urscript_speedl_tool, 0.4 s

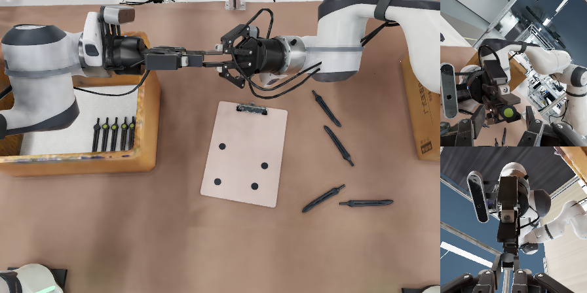R -50 498 362, -84 -43 -33, -8 70 -71, 20. L -71 501 366, 100 8 -3, 4 -71 -71, 56. Camera 853, -5 94 33, 100 6 0

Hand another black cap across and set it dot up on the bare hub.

speedl(in_tool([0.001, 0.001, 0.000, 0.00, 0.00, 0.00]), a=5) # right
rq_move(255) # right
speedl(in_tool([-0.001, 0.001, 0.001, 0.00, 0.00, 0.00]), a=5) # left
rq_move(93) # left
